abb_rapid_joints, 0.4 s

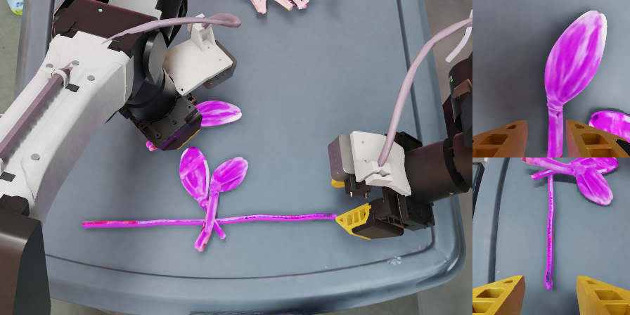R joints -5 124 86 -59 -44 -100, 383 -147 59, -3 71 -71, 100 4 0, 37. L joints -18 142 120 -56 8 32, 499 52 30, 17 -19 -97, -77 -64 -1, 27. Camera 154 5 718, 39 -4 -92, -2 -100 4
T_ROB_R: MoveAbsJ [-5.1,124.3,86.0,-59.0,-43.9,-99.7], vmax, fine, tool0;
T_ROB_R: g_MoveTo 37.1;
T_ROB_L: MoveAbsJ [-17.7,142.0,120.3,-55.9,7.8,32.0], vmax, fine, tool0;
T_ROB_L: g_MoveTo 27.3;

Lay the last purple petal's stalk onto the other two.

T_ROB_R: g_MoveTo 38.1;
T_ROB_L: MoveAbsJ [-17.8,143.8,119.5,-55.3,7.9,32.4], vmax, fine, tool0;
